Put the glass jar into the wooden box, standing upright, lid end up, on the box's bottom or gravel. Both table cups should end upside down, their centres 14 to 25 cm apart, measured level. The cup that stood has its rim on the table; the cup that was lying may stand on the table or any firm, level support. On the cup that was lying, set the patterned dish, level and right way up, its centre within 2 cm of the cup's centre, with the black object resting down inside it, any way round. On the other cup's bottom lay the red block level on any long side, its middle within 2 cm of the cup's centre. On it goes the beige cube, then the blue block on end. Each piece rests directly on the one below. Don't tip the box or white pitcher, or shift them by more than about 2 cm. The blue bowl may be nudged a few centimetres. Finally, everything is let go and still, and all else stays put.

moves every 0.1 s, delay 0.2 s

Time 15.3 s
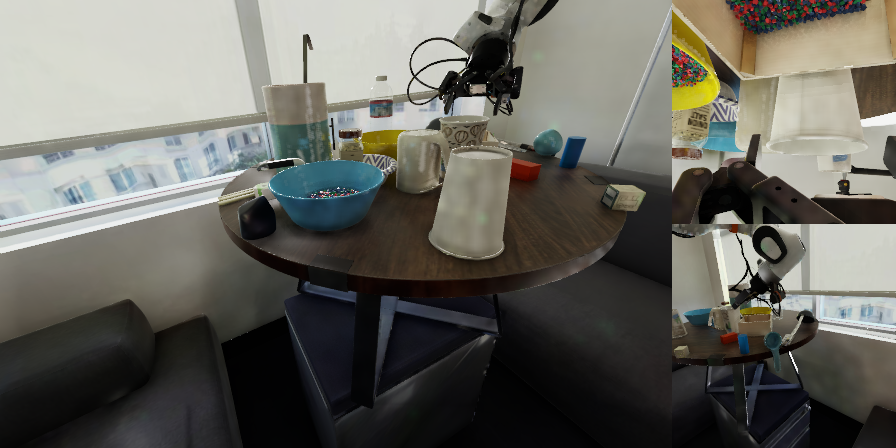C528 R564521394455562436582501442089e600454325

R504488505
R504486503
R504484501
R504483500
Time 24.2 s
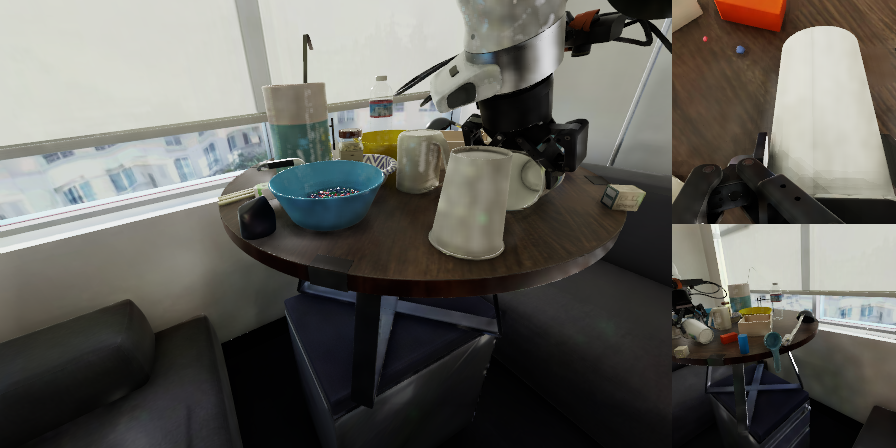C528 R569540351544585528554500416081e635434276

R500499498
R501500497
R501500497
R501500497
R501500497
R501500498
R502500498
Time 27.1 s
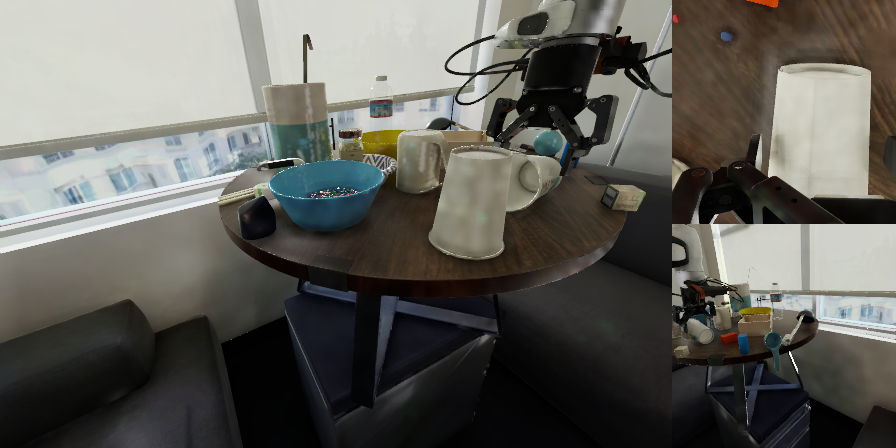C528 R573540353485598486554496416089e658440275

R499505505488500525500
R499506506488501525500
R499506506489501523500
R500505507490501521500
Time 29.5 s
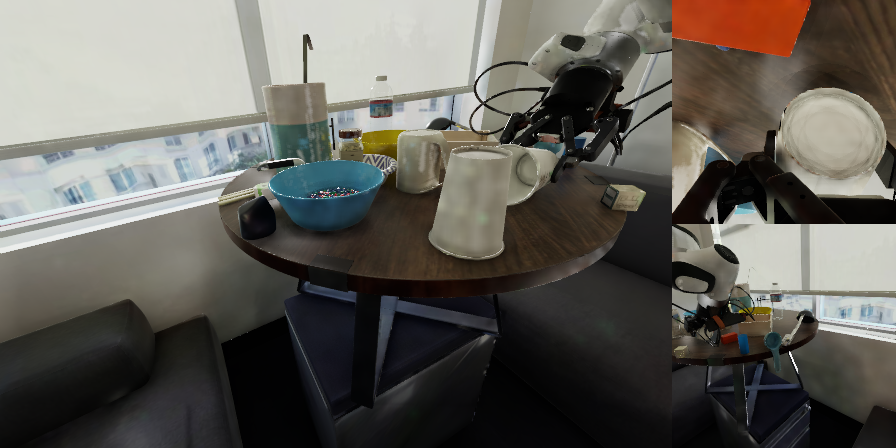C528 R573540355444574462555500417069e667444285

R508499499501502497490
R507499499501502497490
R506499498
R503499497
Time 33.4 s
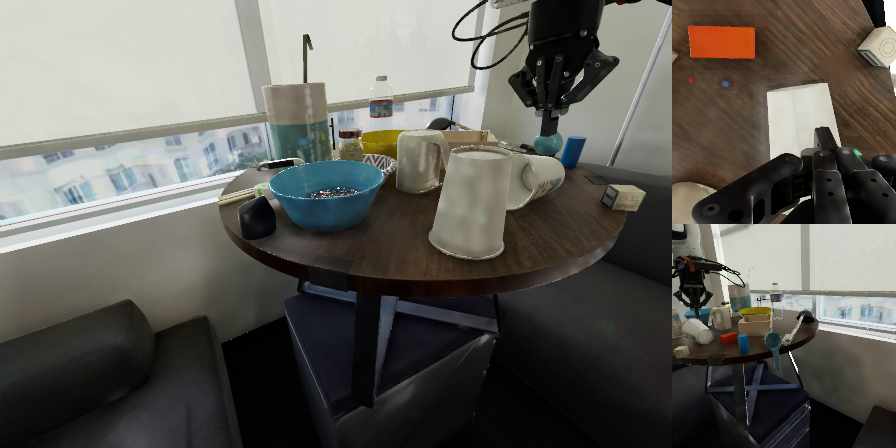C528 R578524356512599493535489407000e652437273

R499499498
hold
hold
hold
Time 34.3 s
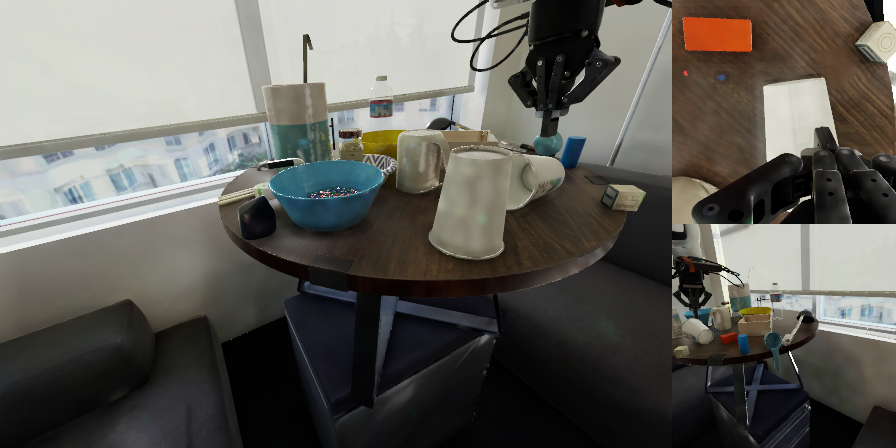C528 R577523354508599490537488408000e654438273

R508507510493497525500
R507512509493497526500
R504511507493497526540
R502509506494497526540
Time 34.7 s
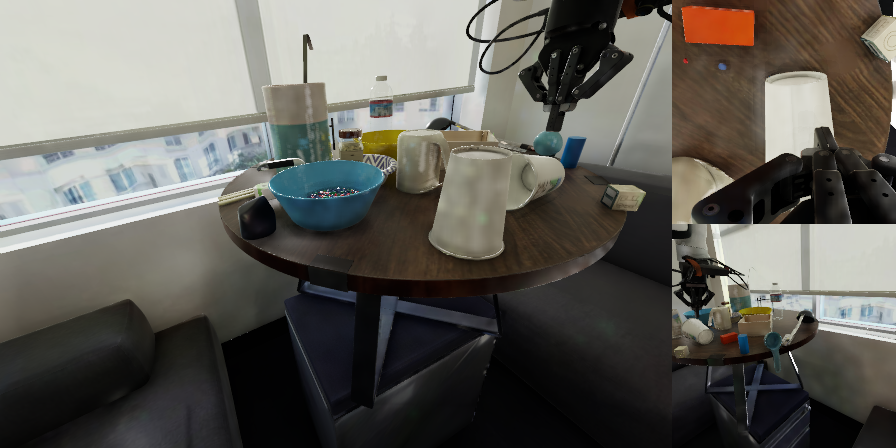C528 R580523356490598482541488410000e659440272

R498506505494497526540
R496505504494497527540
R492507502496498522540
R491509501497499516540
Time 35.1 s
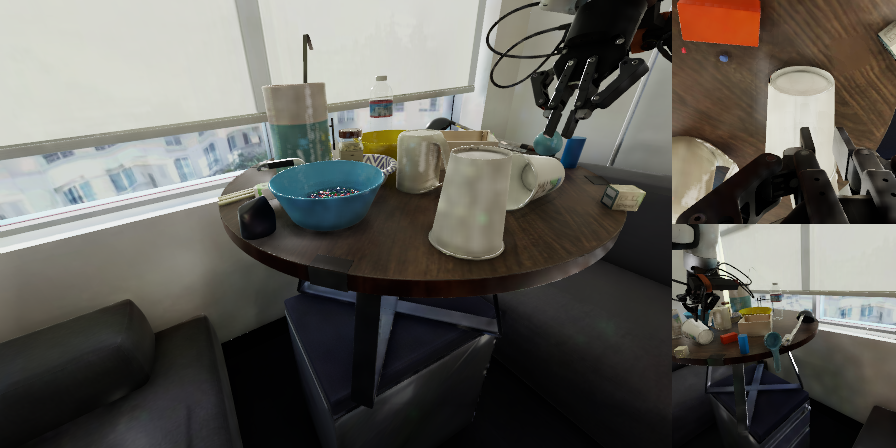C528 R583525357466591474547492412026e665443272

R489511500499499511540
R488511500499500509540
R489512501499500509531
R491510502499500507522
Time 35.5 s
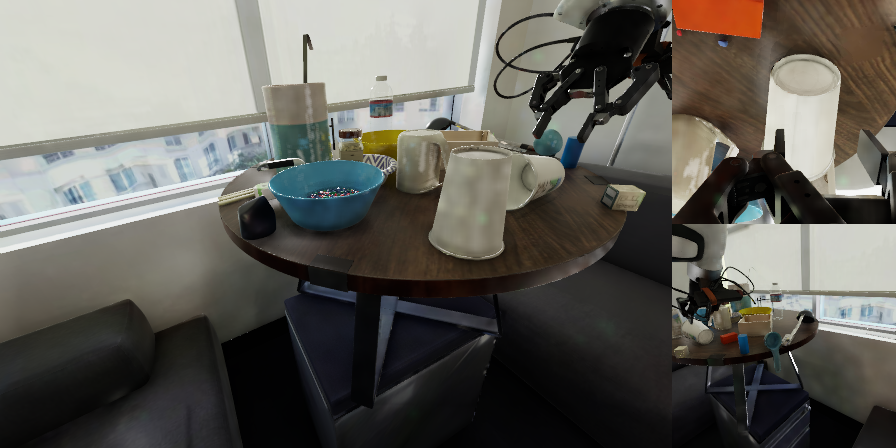C528 R582527357453583470549497413062e670446273

R493508504500500505513
R494505504501501503500
R495503505
R495503505
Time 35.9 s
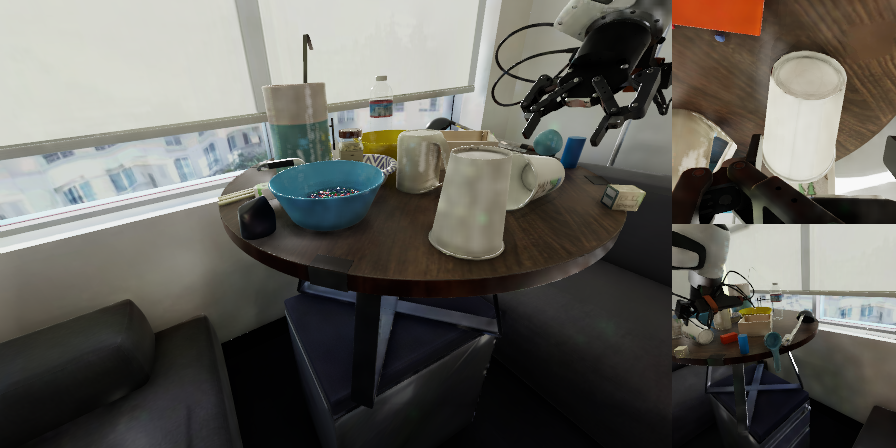C528 R581529356448579468550498413088e671447274

R495503505
R496503504
R498503502
R499502501
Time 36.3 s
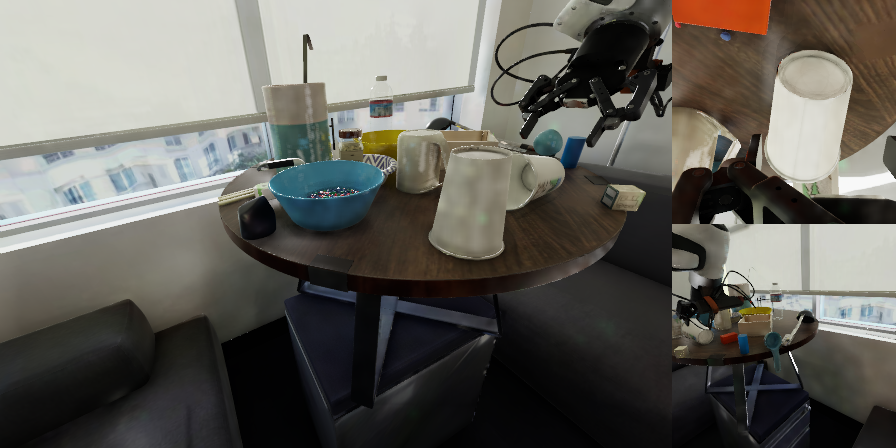C528 R580529357447579469549499413088e672447274

hold
hold
hold
hold
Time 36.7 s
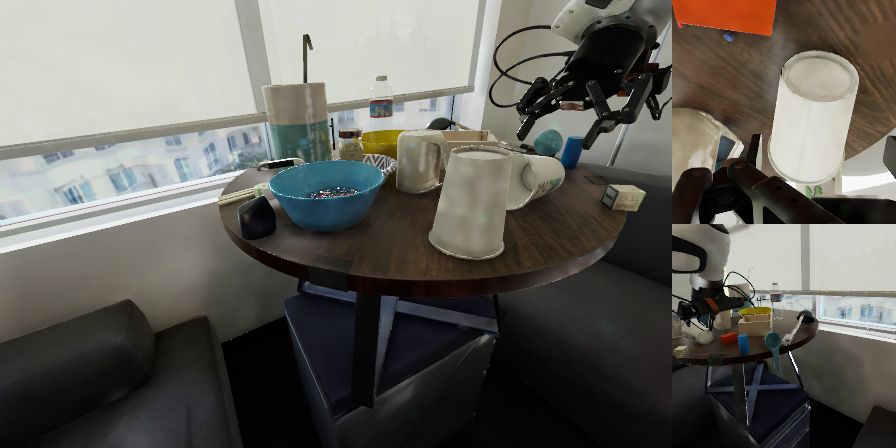C528 R580530357446579470549500413088e672447275

R497512498
R494524496
R491533494
R491538493
R493533496
R495526498
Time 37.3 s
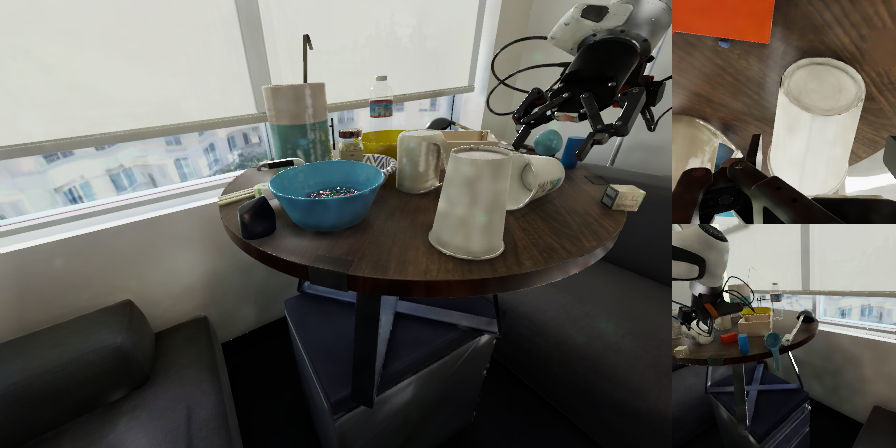C528 R578535356446578470548500412088e673447276

R497518500
R498512502
R499508503
R500507503
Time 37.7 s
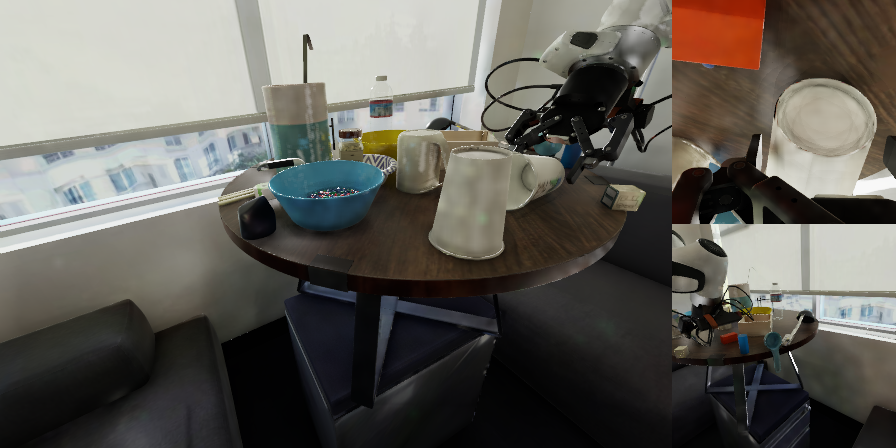C528 R576542354446579470549500413088e672447279

R501506503
R501505502
R501505502500499500460
R500504503500499500460
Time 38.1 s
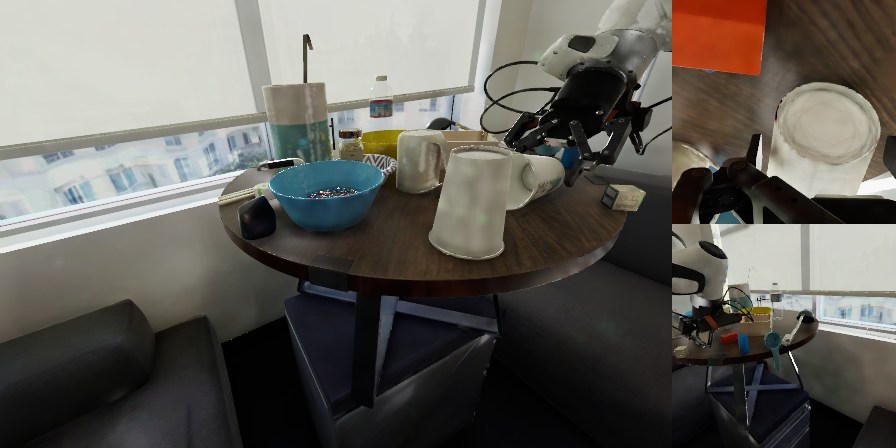C528 R575543354446579470549500413088e671446279

R501504503500499499460
R500503502500500499460
R501492502500500496460
R501482502501500494460
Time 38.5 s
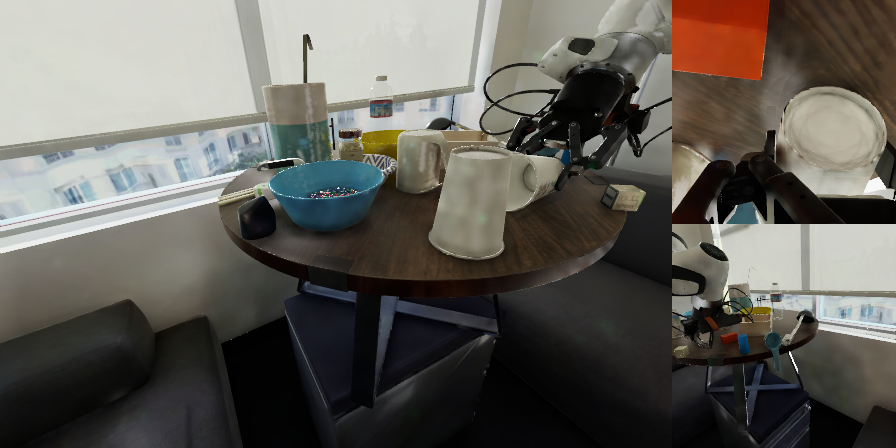C528 R575543354446578470549500413069e670446280

R502471502503501487460
R505463502505502479490
R509463501507502474490
R511465502508503471490
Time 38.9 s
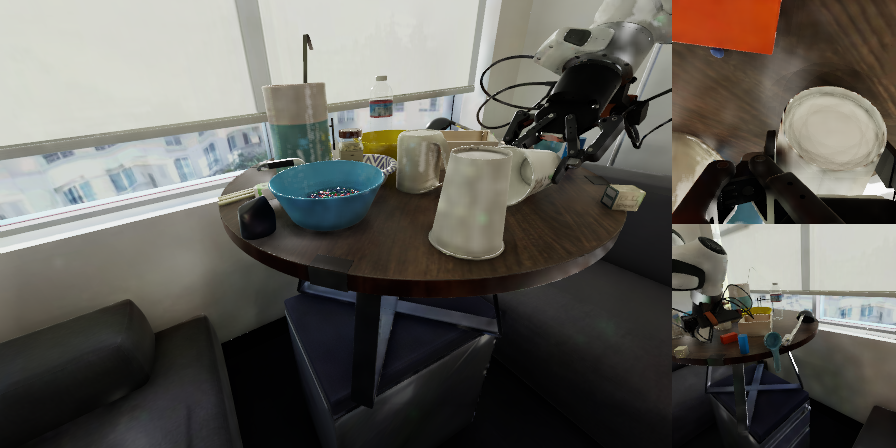C528 R574539355449581471549500413069e669445279

R513471503508504470490
R515475504508505469490
R516478506509506469490
R516479507509506469490
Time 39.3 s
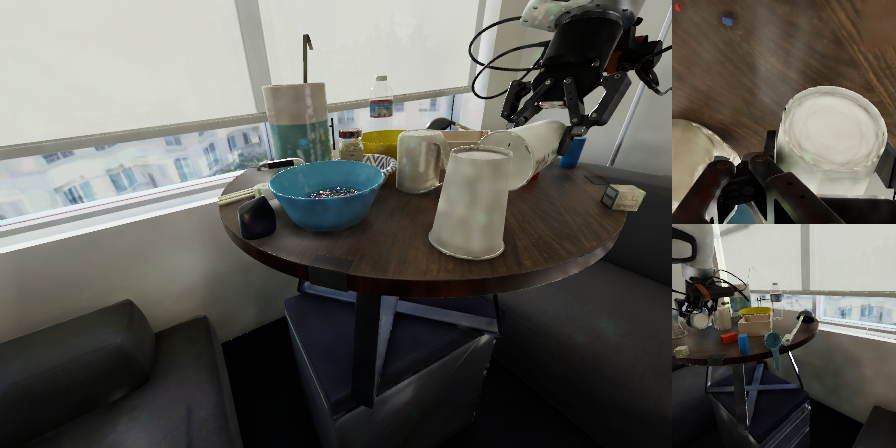C528 R573530354469593478548495412069e664442274

R516480508510507469490
R516481509510507469490
R515481510511507469490
R515481510512507469490
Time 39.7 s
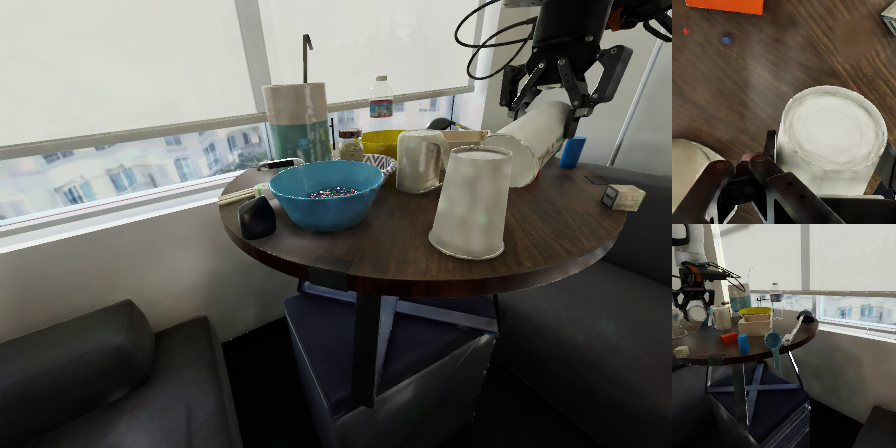C528 R574525354494599486544490411069e657439274

R515481511512507470490
R514481511513507470490
R514482511514507470490
R513482511514508470490
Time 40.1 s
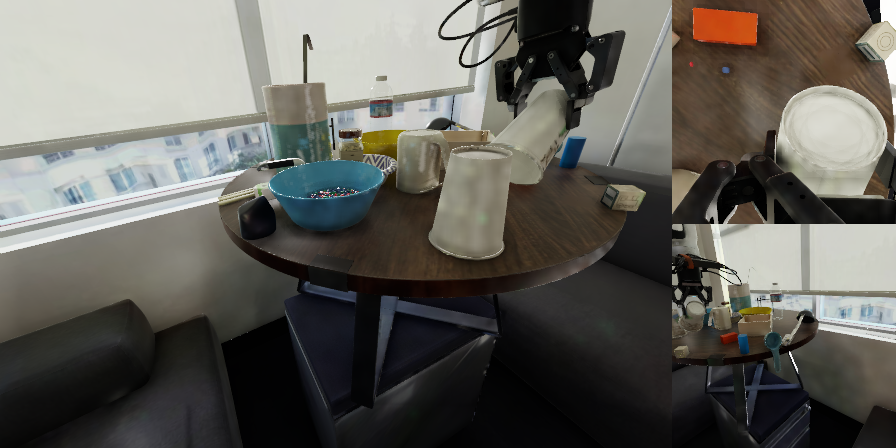C528 R575522354520598495539488409069e648436275

R513484511515508471490
R512484512515507471490
R511486512516507471490
R510488511516507471490
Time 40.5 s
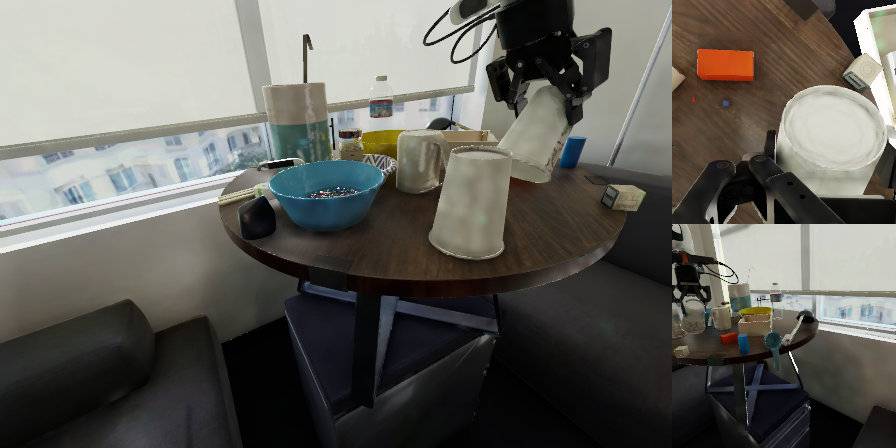C528 R577520355544590504533488406069e638434278

R509492511517506472490
R508496510517506472490
R507501510517505474490
R505504509516505478490
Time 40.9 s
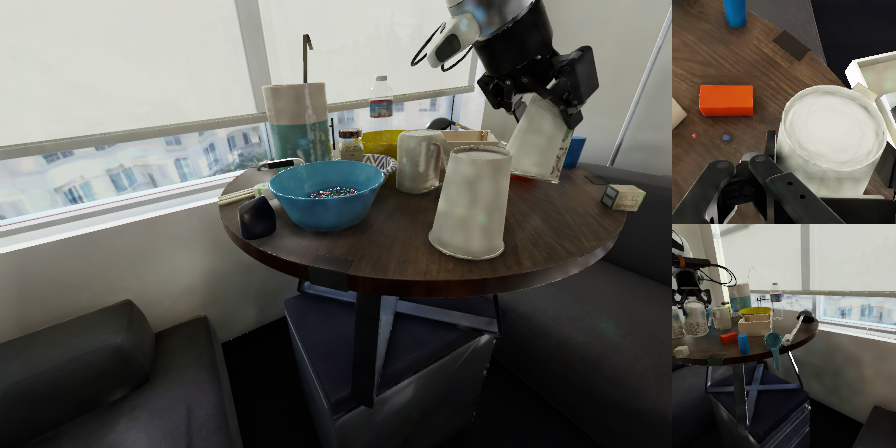C528 R578521355566575511528490405069e627434282

R504503508514504481490
R504498508513503486490
R503494508511503490490
R503491507509502493490
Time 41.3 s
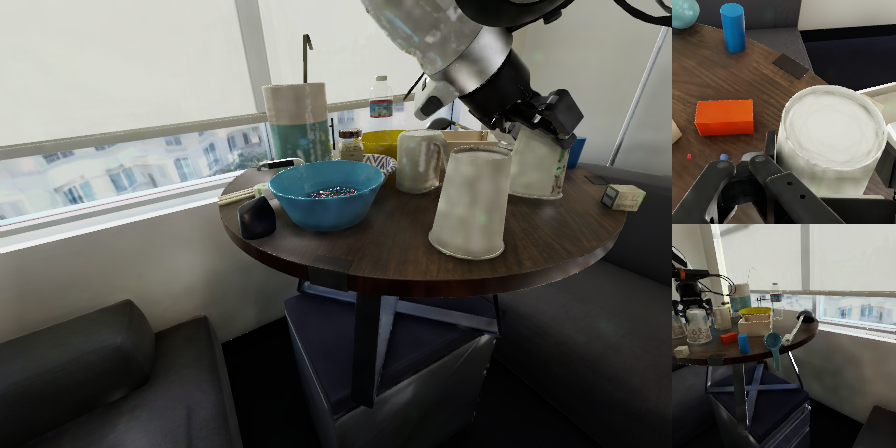C528 R579527356579559516525493403069e616435287

R503492507508502496490
R504495507508502497490
R504495507508502497490
R504497507507502497490
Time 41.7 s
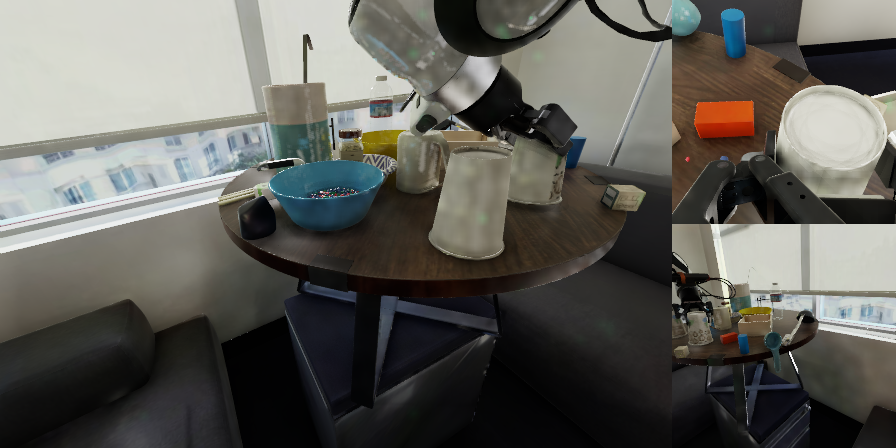C528 R579529356582555517524494403069e612436289

R504500508507502497490
R505500508507502497490
R505500508507502497490
R505499508506502497490
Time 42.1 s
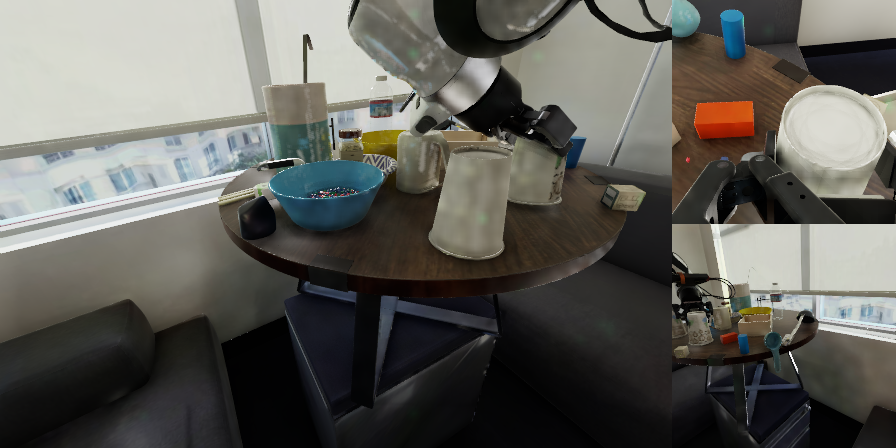C528 R579529356582554517524495403069e612436289

R505499508506501497490
R505499508506501497490
R505499508506501497490
R505499508506502498490
R505499508506502498490
R505499508506502498490
R505499508506502498490
R505499508506502498490
R505499508506502498490
R505499508506502498490
R503499504503501499490
R501499500500500500490
R501499500500500500520
R501499500500501500520
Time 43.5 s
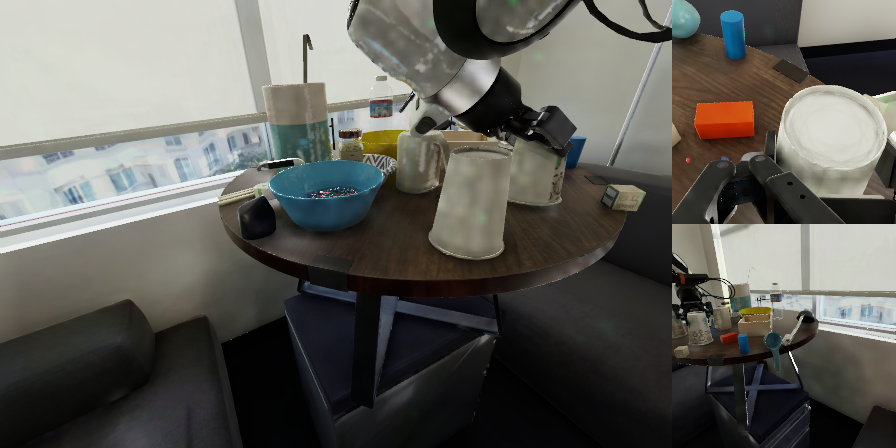C528 R579529356582554517524495403069e612436289

R495490498500501500520
R490479498501501499513
R480467497506505505500
R473459496511509509500
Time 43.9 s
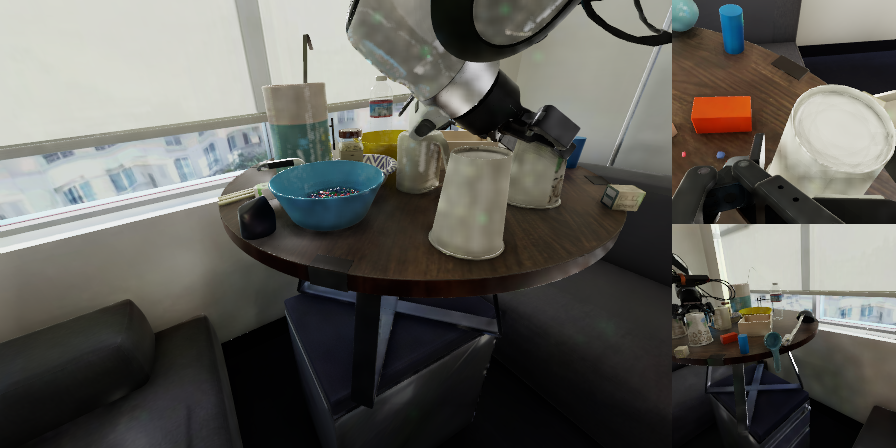C528 R578530355582555517525492403089e611436289

R468460496514514513500
R467464496516517515500
R466470498517519516500
R465475500517520517500
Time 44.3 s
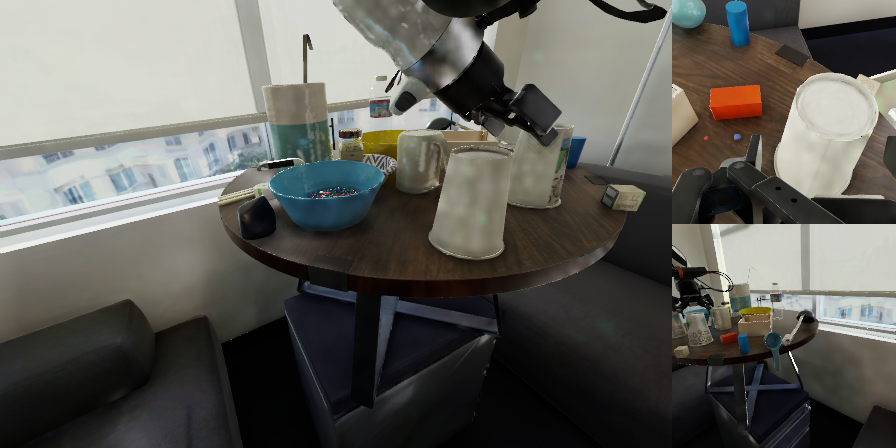C528 R569524355577561516520500402089e611436289

R463481503517521517486
R460486507516521517486
R459489511515522517489
R458491514515523517500
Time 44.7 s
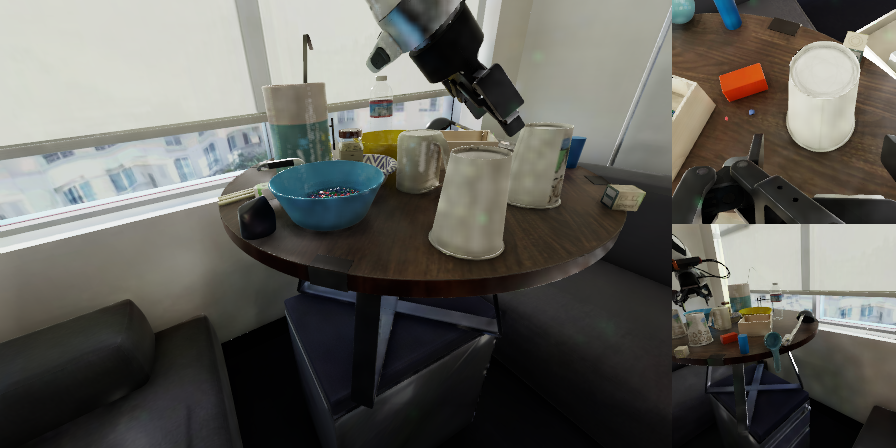C528 R558519354568573513502515401081e610436289

R458492518514524517500
R459492520513525517500
R460491523511526516500
R460490525510526516500
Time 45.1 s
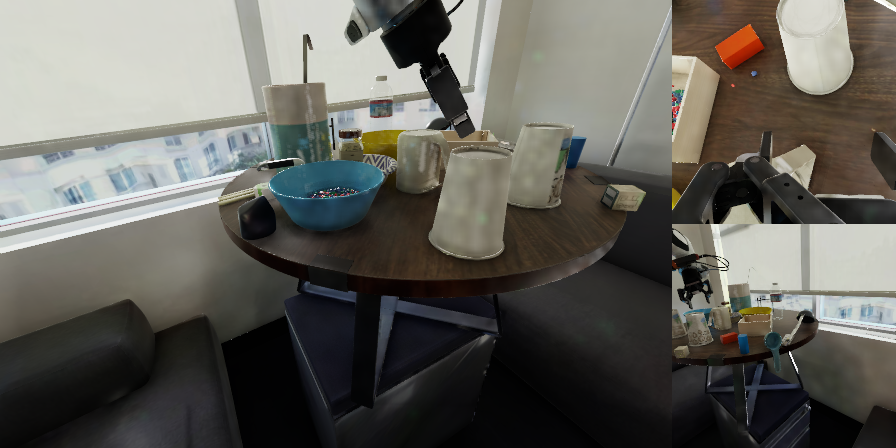C528 R545519357556582510481525405074e607437291

R460490527509526516500
R460490528509526516500
R460490529508527516500
R461489529507527515500
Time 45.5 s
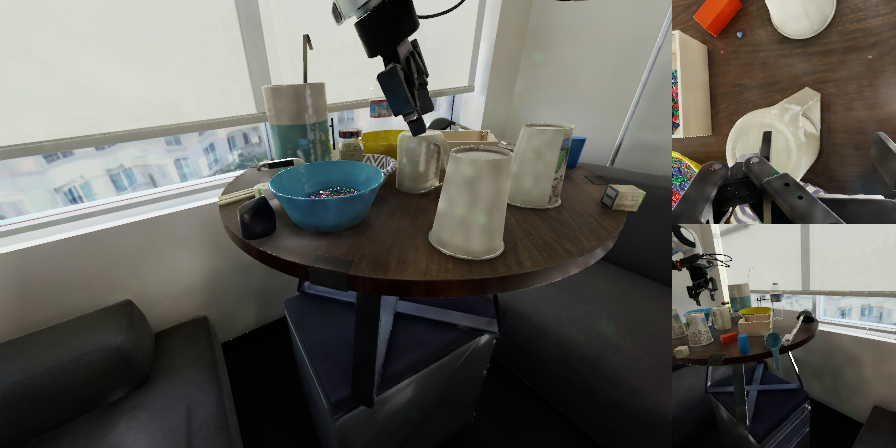C528 R530518364541591506454527415074e602439295

R463489531506527515500
R464489532505527515500
R466490532504527515500
R470491530503526513500
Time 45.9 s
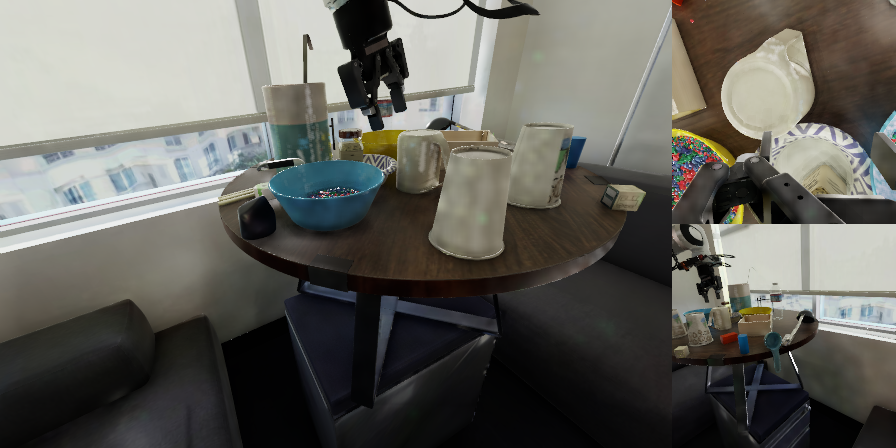C528 R518518371527596504432521430074e598442299

R478491524502521510500
R483493521502519509500
R486494518501518508500
R488494516501517508500
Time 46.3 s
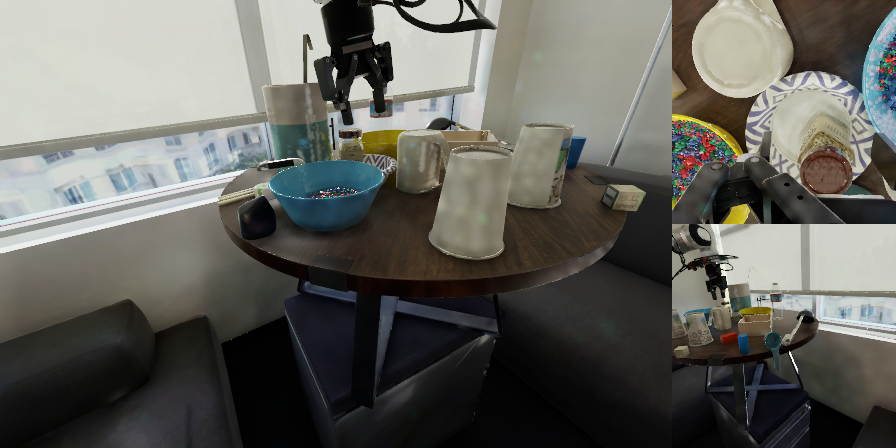C528 R510517378515599501418513444074e595444302

R491493515501516506500
R495495512501514506500
R497497510500513505500
R499500508500513505500
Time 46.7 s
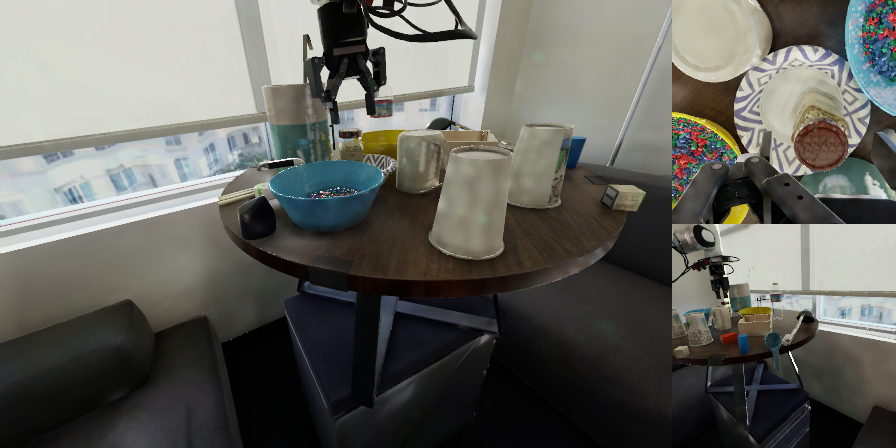C528 R506518381508600500412507453074e594445304

R500501507500513505500
R501503507500513505500
R504501504499510503500
R507499502499508502500
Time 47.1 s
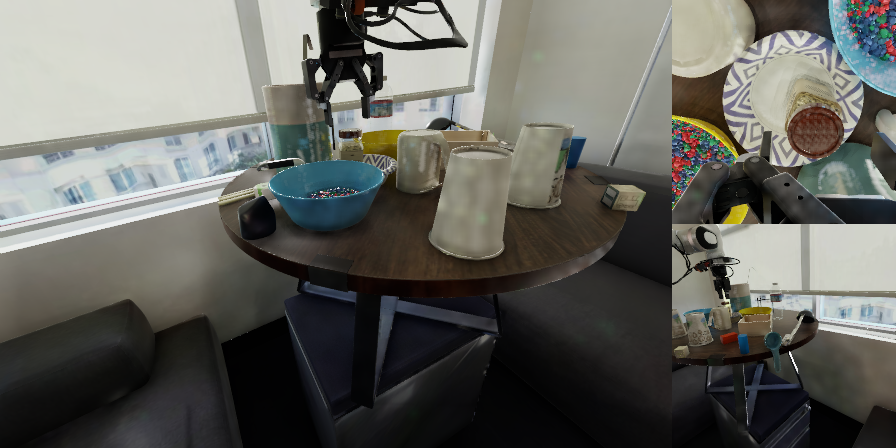C528 R503519383503600500408502461074e593446305

R507496501500506501500
R507495501500505501500
R508495500500505500500
R508495500500505500500
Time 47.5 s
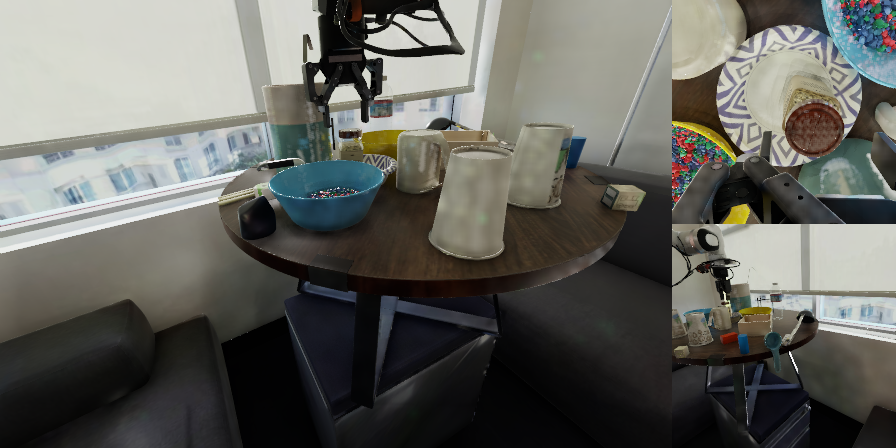C528 R503521384500600499406500465074e593446305

R508495499500504500500
R507495498
R506495497
R504496497
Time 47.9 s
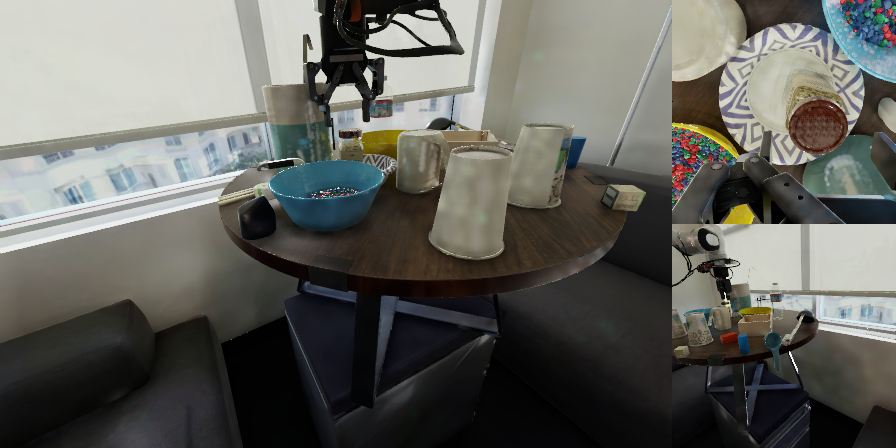C528 R504520385500600500405500469074e594446305

R502498497
R501500498
hold
hold
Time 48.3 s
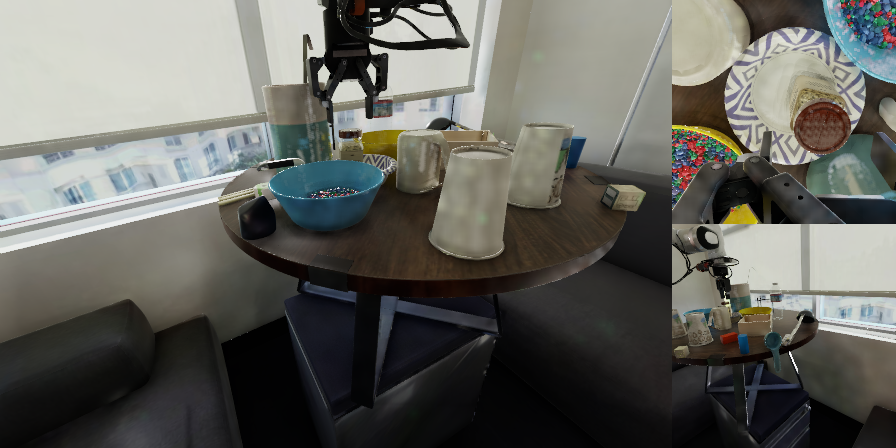C528 R505519384500600500405499469074e595445304

hold
hold
hold
hold
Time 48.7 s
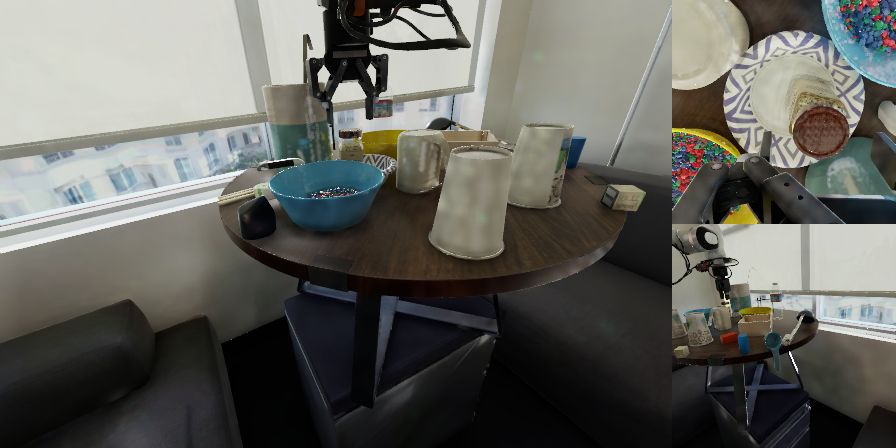C528 R505519384500600499405499469074e595445304

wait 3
R499513501500507499500
R498526500500514499500
R498535500501517499500
R497541502501516500500
R496535502502512500500
R496527502502509501500
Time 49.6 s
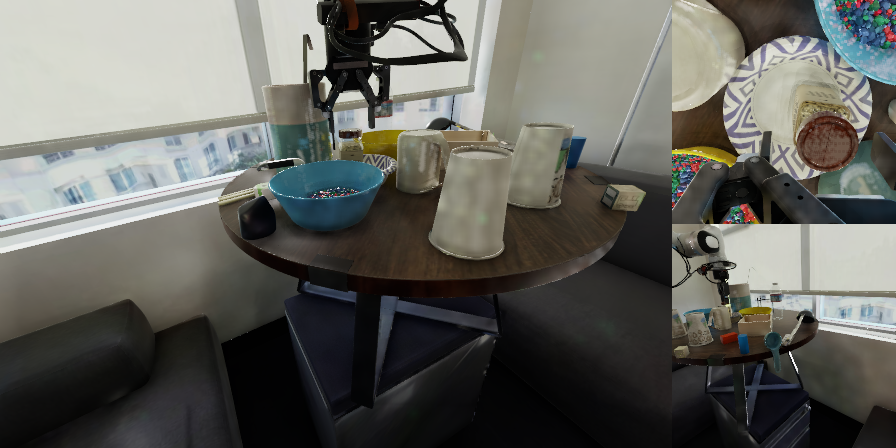C528 R505525383501600498402500481074e595445305

R496517502502506501500
R497510502502503501500
R497506502
R497505502
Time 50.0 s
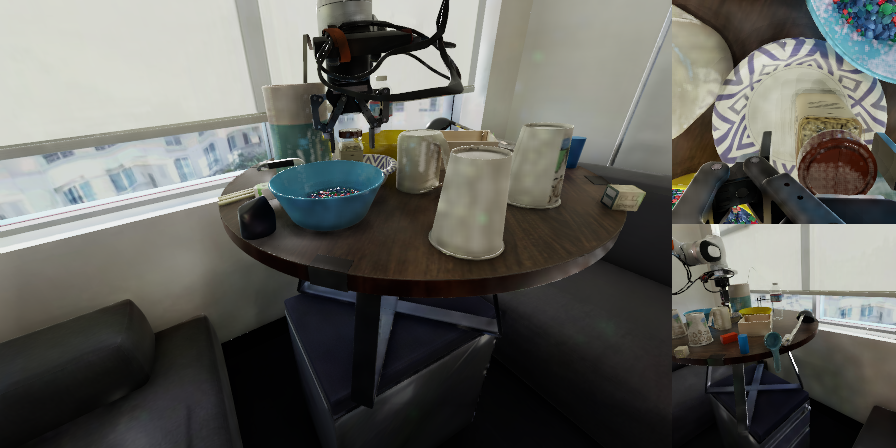C528 R505533383501600498401501490074e593446305

R497504502
R497504502
R497504502502501501460
R497503502502501501460
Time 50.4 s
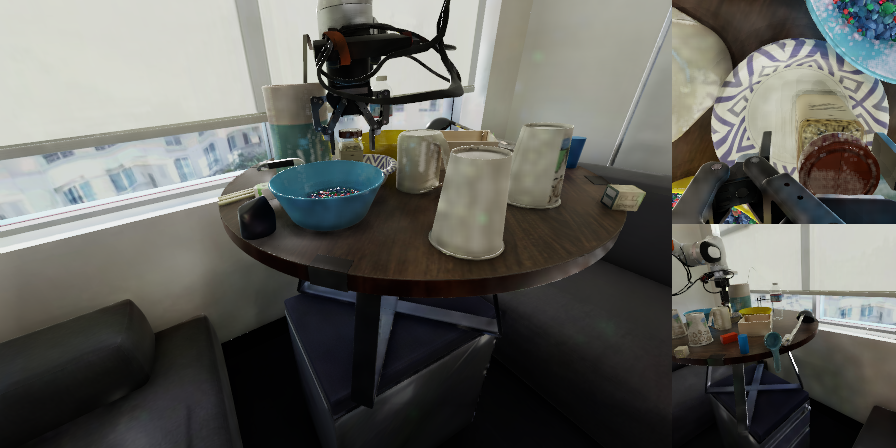C528 R505533383501600498400501490074e593446305

R498503501501500501460
R499502501501500500460
R499501501500500500460
R499502500500500500460
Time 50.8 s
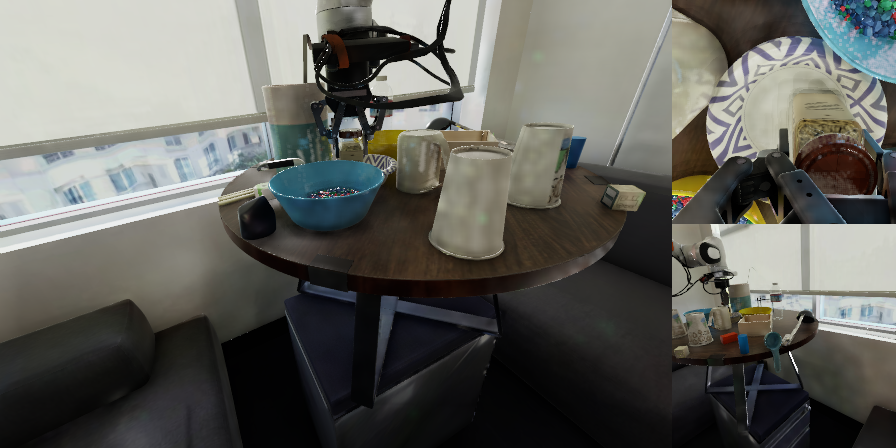C528 R505534384500600500400500491049e593446305

R499491500500500500460
R499480500500500500460
R499466500
R500453500
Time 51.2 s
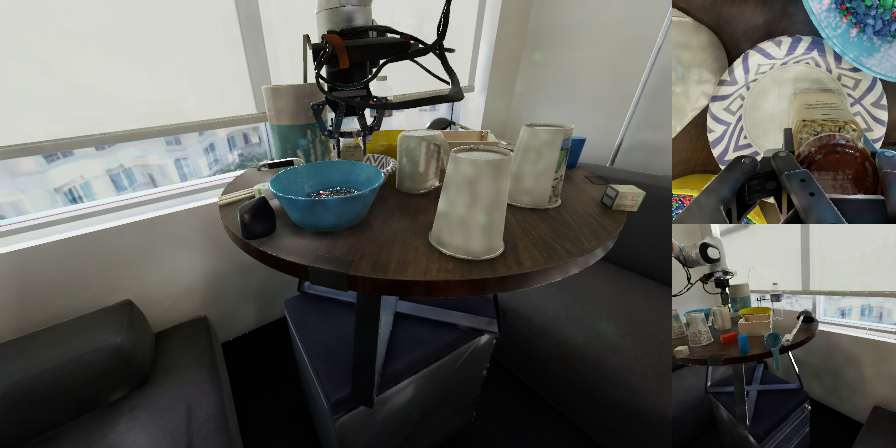C528 R505534384500600500400500491046e593446305

R506444502
R512441504
R523448509499502499490
R531457514499503499490
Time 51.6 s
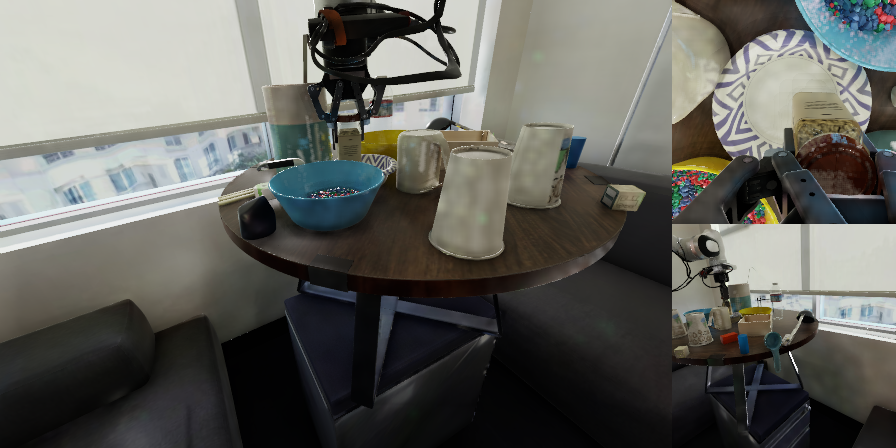C528 R504525385500600501400500491046e594445304

R538469518498505499490
R543477520498506499490
R545483520498507500490
R546487518498507500490
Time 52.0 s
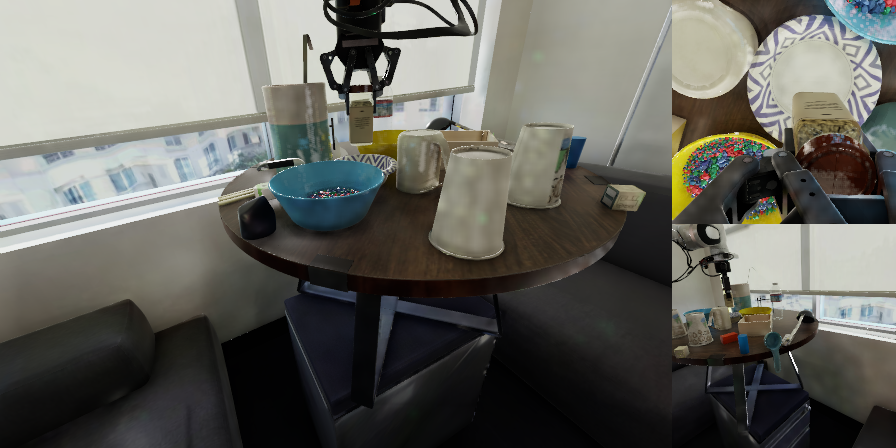C528 R512515389500600501400500496046e597444304

R547491515498507500490
R547493512498508500490
R547494511498508501490
R546494511499508501490
